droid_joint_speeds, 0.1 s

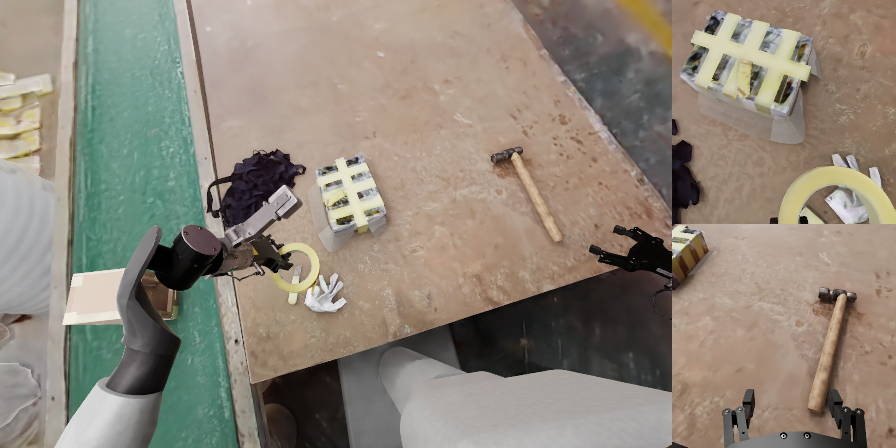R joints -63 29 55 -119 35 18 50, 259 -416 178, 75 34 -57, 41 -91 -1, 71. L joints -7 74 12 -112 -21 48 -61, 366 287 164, 20 -37 -91, -87 -49 0, 20. Camera 186 164 778, 34 -1 -94, -17 -98 -5

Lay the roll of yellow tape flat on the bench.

[0.00, 0.00, 0.00, 0.00, 0.00, 0.00, 0.00, 0.00, -0.09, -0.15, 0.14, 0.05, -0.20, 0.01, 0.23, 1.00]
